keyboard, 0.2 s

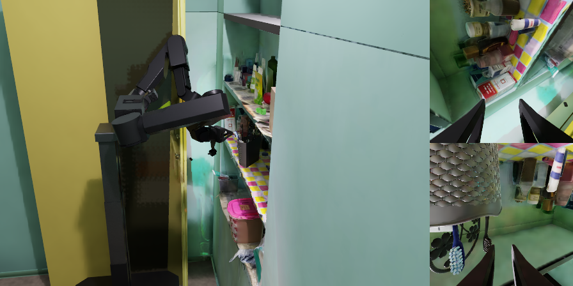R 70 607 1802, 84 12 54, -54 5 84, 20. L 1 562 1980, 63 57 53, -53 81 -25, 41. Camera 758, 0 34 94, 100 0 0

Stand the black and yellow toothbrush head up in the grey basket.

R> a5 r1 s3 q1
